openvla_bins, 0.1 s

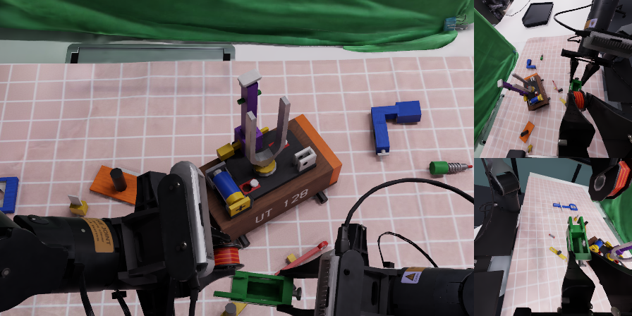R 59 145 665, -76 9 64, 12 -95 28, 32. L -18 92 582, 70 12 70, 13 95 -29, 21. Camera 861, 0 -49 -87

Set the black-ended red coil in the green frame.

128 128 128 128 129 128 0 132 131 129 130 132 133 0
